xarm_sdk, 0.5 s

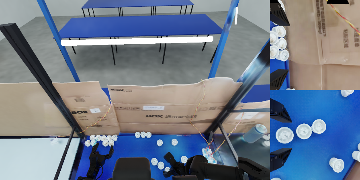R 195 -252 61, 24 22 -94, 64 -77 -2, 71. L 374 227 123, 95 -16 -26, -16 -99 -1, 108. Camera -55 -34 1188, 69 1 -72, -1 -100 -3
right.set_servo_cartesian([194.5, -252.5, 61.0, -179.0, -19.1, 39.5])
right.set_gripper_position(561)
left.set_servo_cartesian([374.0, 226.5, 122.5, -178.4, -74.6, -11.0])
left.set_gripper_position(850)

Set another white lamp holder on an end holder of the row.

right.set_servo_cartesian([281.6, -242.0, 80.4, -179.7, -20.5, 39.7])
right.set_gripper_position(566)
